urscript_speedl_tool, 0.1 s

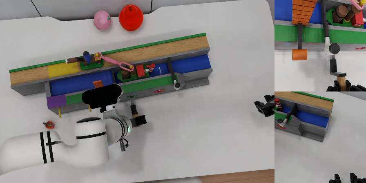R 346 760 169, -18 94 30, 85 0 52, 28. L -4 851 130, 25 94 24, 93 -30 19, 16. Camera 932, 0 97 25, 100 0 0

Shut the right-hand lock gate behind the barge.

speedl(in_tool([0.000, 0.000, 0.000, 0.00, 0.00, 0.00]), a=5) # right
rq_move(142) # right
speedl(in_tool([0.022, 0.000, 0.005, 0.00, 0.00, 0.00]), a=5) # left
rq_move(255) # left
